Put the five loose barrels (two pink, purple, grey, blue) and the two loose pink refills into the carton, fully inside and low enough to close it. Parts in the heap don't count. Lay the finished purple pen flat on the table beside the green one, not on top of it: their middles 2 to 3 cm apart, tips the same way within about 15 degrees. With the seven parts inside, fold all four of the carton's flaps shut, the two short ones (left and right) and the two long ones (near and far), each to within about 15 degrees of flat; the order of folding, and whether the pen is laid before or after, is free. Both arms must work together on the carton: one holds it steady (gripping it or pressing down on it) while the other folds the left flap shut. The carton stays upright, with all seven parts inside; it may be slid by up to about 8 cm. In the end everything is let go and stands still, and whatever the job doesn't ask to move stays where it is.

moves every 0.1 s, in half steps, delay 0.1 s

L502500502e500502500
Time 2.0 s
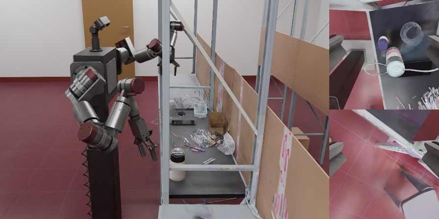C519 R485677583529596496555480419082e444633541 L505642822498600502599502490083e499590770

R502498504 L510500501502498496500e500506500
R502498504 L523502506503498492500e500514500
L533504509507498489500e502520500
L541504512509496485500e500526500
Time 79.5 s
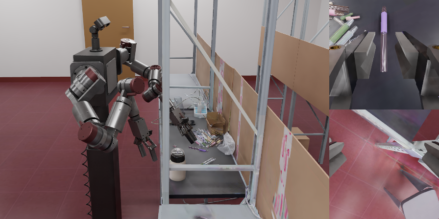C519 R485677583529596496555479419082e444633541 L541696674557577470453501412023e485617763

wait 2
L498512502
L497522506
L495530509500502500500
L495528509
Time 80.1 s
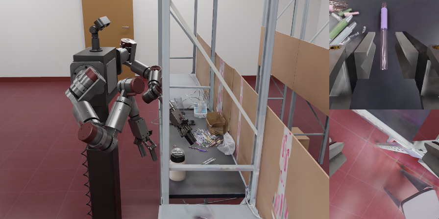C519 R485677583529596496555479419082e444633541 L540700674557576470453500412023e485619764

L497516506
L500516502
L500520500
L498516500e500496498
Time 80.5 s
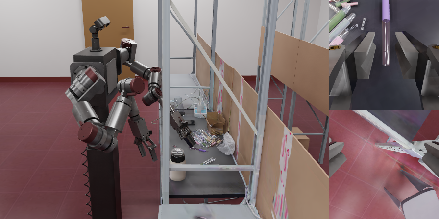C519 R485677583529596496555479419082e444633541 L540704676557577470453500412023e485620765

L498512500e502492498
L502506500
L500506498500502500477
L500502498500502500477
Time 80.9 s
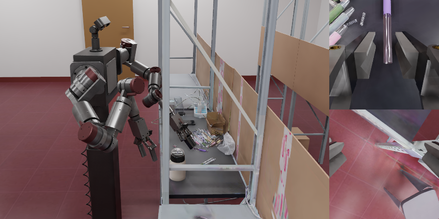C519 R485677583529596496555479419082e444633541 L540705675557576469452500412012e485620764

L500500500500500500488
L500500500500500500492
L500500500500500500492
L500500500500500500492
L500488500
L500476500
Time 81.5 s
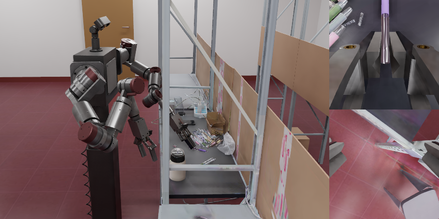C519 R485677583529596496555479419082e444633541 L539705675556577469452500412009e485620764

L500470500
L502470500
L502470500
L502472500
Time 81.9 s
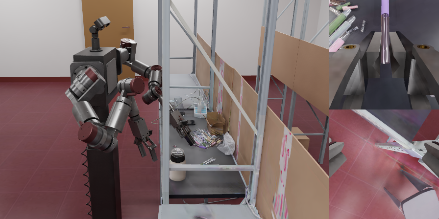C519 R485677583529596496555479419082e444633541 L539700675556577469452500412009e486617765

L502484500e508480499
L502496500e504486500
hold
hold
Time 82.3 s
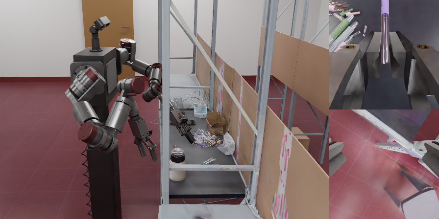C519 R485677583529596496555479419082e444633541 L539697675557577469452501412009e488614765

hold
L502498502e502500502
L507496505502502500492e502498504
L515490509504502498492e504498504
L521486512506502497492e507496505
L528482517508504497492e509496509
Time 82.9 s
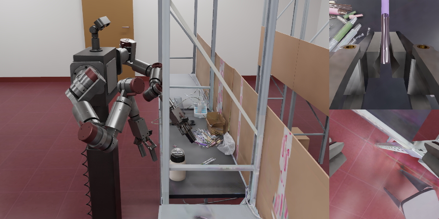C519 R485677583529596496555479419082e444633541 L542696677557577470450504414009e489614766

L536478523508504497492e513494513
L539476528510504497492e514494515
L544472534512506497492e514494517
L546472538512506499492e516494519
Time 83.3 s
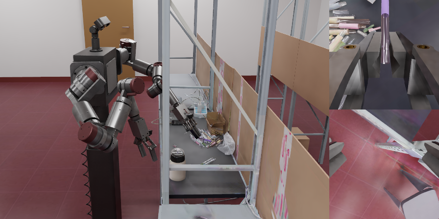C519 R485677583529596496555479419082e444633541 L550691682557578474446512417009e491612768

L548470541512506499492e516492519
L551468547514508499492e518490520
L549468551516510500492e518490522
L547468554516510500492e516490523
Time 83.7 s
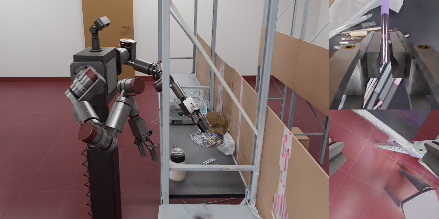C519 R485677583529596496555479419082e444633541 L560684692556580479440522423009e495611773

L546470556514510503492e518490524
L546470562515512505492e519490528
L542472562515514505492e519492528
L539472565515514505492e519492530
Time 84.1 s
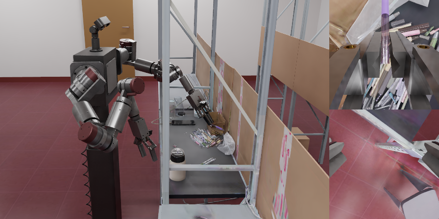C519 R485677583529596496555479419082e444633541 L569678704552583483431529434009e498609778

L535474565513516507492e517490530
L528476564513518509492e517490530
L524478564511518509492e515492531
L520480558509520507492e515494533
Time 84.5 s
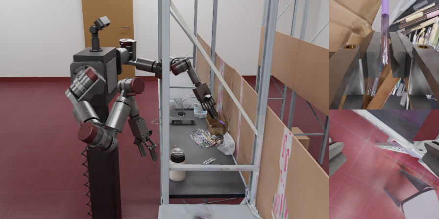C519 R485677583529596496555479419082e444633541 L575673717545588484421532448009e502607784

L516482557507522507492e515494533
L511482555507522509492e513492531
L509482553505522510492e511490527
L505482546503522508492e511494529
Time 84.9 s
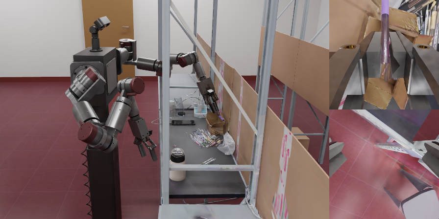C519 R485677583529596496555479419082e444633541 L578670729537591482411529466009e504605790

L502486544501522508492e511494529
L500486538501522508492e509496525
L498486536499522506492e508496523
L497486530496520504492e507498525
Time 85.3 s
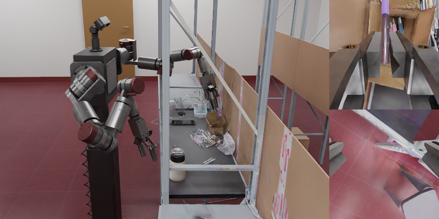C519 R485677583529596496555479419082e444633541 L578667737528593477405525483009e506604795

L497490528498518504492e506496522
L496490522498518504492e504494516
L496490519496516502492e504496516
L496490517496512502492e504500516
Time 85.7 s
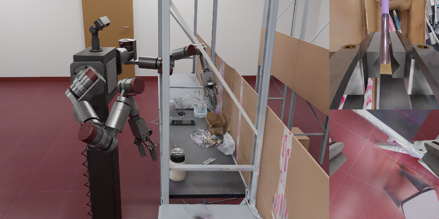C519 R485677583529596496555479419082e444633541 L577664742523593472403522496009e507603799

L495494515498510502492e503498510
L497498508498506502492e501500506
L498496504e500500504
Le500500504
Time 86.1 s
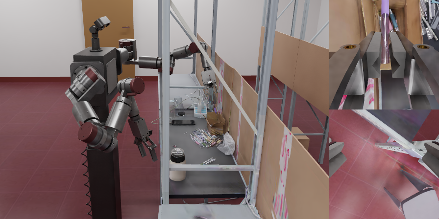C519 R485677583529596496555479419082e444633541 L576664744520593470402521501009e508603801

hold
hold
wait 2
L506532497e498518500
L514602497e492552499
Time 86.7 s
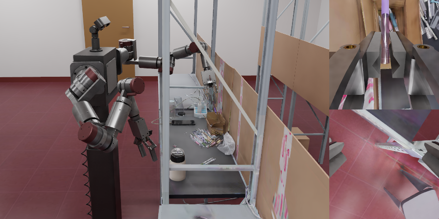C519 R485677583529596496555479419082e444633541 L577665744520593469402521501009e507606801

L510656499e486578499
L500634502500502502492e486568499
L494564505e492532501
L496516502
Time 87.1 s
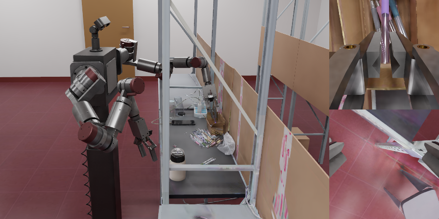C519 R485677583529596496555479419082e444633541 L578689745519593470402521501009e505615801

hold
hold
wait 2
L502512500
L504524500
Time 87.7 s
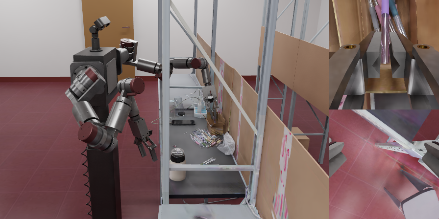C519 R485677583529596496555479419082e444633541 L579689745520593469402521502009e505616800

L504530500
L502518498
L498504498500500500514
L498500500500500500507
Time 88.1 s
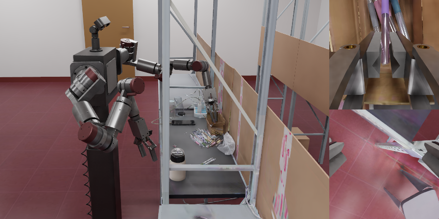C519 R485677583529596496555479419082e444633541 L579693745519593469402521502009e505616799

hold
hold
L493502511504492496493
L486502517507484493493
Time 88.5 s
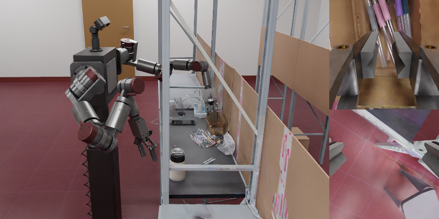C519 R485677583529596496555479419082e444633541 L578692744522593470402522499013e504619801

L480506522509484493488
L480508524509484493492
L479506512506492497500
L478506504
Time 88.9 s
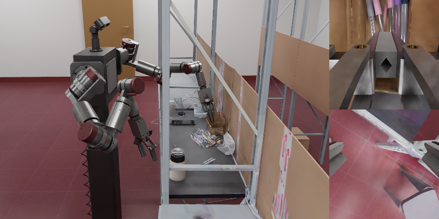C519 R485677583529596496555479419082e444633541 L574694748528594478404526490000e503625807

L478504500
L476502498
L476502498
L478502498
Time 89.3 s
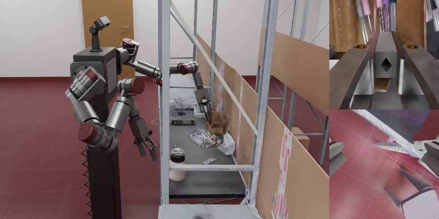C519 R485677583529596496555479419082e444633541 L569694747528594478404526490000e502627809

L494492501
L510482501
L516476500
L512482499
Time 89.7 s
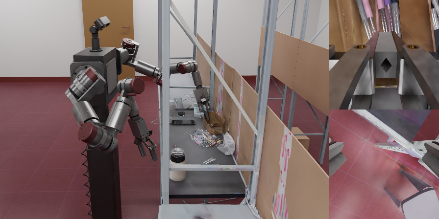C519 R485677583529596496555479419082e444633541 L570691748528594479404526490000e502627810

L506480499
L502474502
L502470502
L502470500
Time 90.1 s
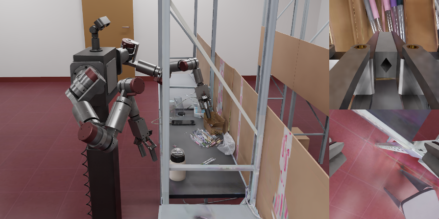C519 R485677583529596496555479419082e444633541 L570687748527594479404526490000e503624809

L502470500
L502470500
L502470502
L502472502
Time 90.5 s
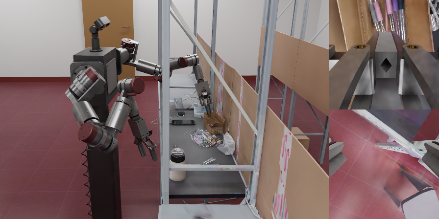C519 R485677583529596496555479419082e444633541 L571681748527594479404526490000e505621809

L502484500
L502496500
hold
hold
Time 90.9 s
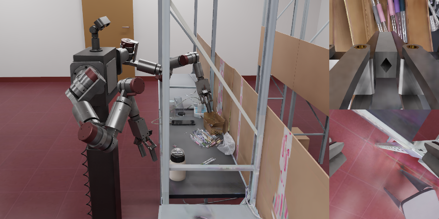C519 R485677583529596496555479419082e444633541 L571679748528594479404526490000e505620808

L500496498500502498500e500504500
L497492492496504498500e498510500
L497486488494506497500e496516498
L499480488491508495500e492524497
L499476488487510495500e489532493
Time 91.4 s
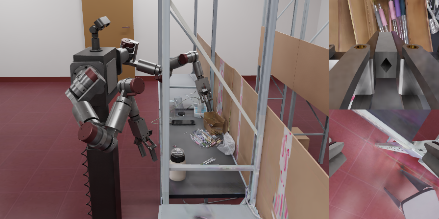C519 R485677583529596496555479419082e444633541 L571675747529592473404529493000e504623809

L499476494485508495500e487538493
L502480504483504496500e483542492
L504488516484502498500e481546490
L503498530484498500500e479546490
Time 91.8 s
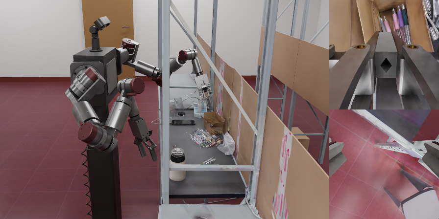C519 R485677583529596496555479419082e444633541 L572670748531587462405531494000e501631807

L500508538484494502500e475548488
L497520547486492503500e473546489
L491530551486490505500e473544489
L489536549489490507500e475538488
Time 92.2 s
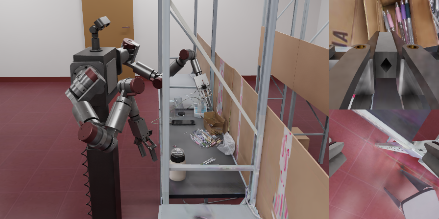C519 R485677583529596496555479419082e444633541 L572673758532583454405529486000e496640805

L486538544493490507500e479530490
L487530533495492507500e483522494
L492520519496496504500e492512497
L497508506e496504498
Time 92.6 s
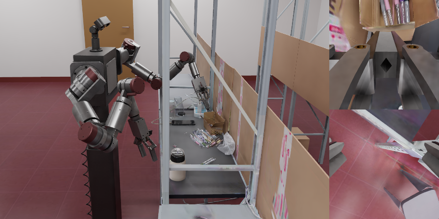C519 R485677583529596496555479419082e444633541 L570679764532582453405525480000e492645803

hold
hold
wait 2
R506500501e500502500
R519496510504500498500e507506507
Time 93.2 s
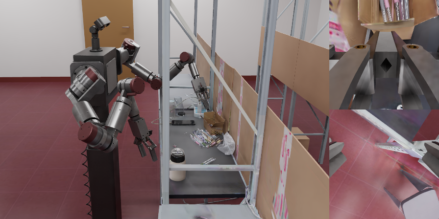C519 R485677583529596496555479419082e444633542 L569680765531582452405525480000e492646803

R536492523507500493500e514514517
R556488535511500493500e523520526
R571484543515498490500e532524535
R581480550515498488500e535528545
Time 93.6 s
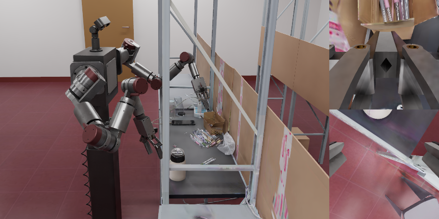C519 R496675589535594503555482418082e449636547 L569680765531582452405525480000e492646803

R588482554515500490500e544528554
R594482559517500492500e547528566
R592484561518498494500e547528574
R593490565516498496500e548524584
